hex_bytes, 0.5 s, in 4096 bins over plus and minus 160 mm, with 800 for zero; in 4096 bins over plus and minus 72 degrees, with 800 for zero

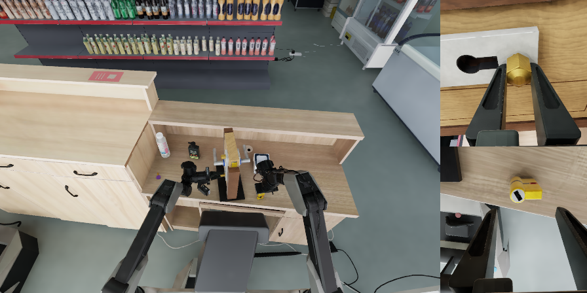R 212 913 487, -3 97 25, 99 0 15, 49. L 3 883 566, 99 1 11, -2 100 5, 19. Camera 1013, 0 76 65, 100 0 0

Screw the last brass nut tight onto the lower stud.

8008008008008008008777F87FB817807806BD8FFF
